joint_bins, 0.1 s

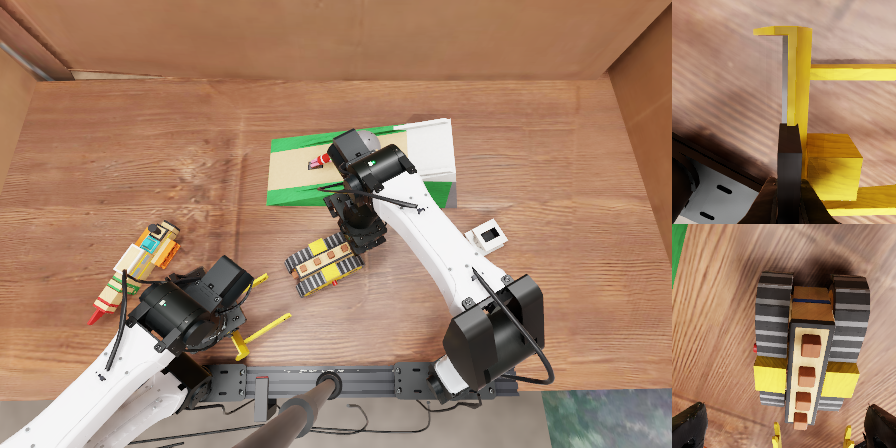R joints 29 101 87 -75 -14 90, 279 -54 149, -6 23 -97, -88 -47 -6, 71. L joints -38 57 44 -77 -4 -70, 111 182 113, 5 5 -100, 54 -84 -2, 8. Camera 53 -33 850, 33 0 -95, -1 -100 0

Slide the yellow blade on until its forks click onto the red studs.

128 128 126 130 128 129 209 128 128 128 128 128 128 0
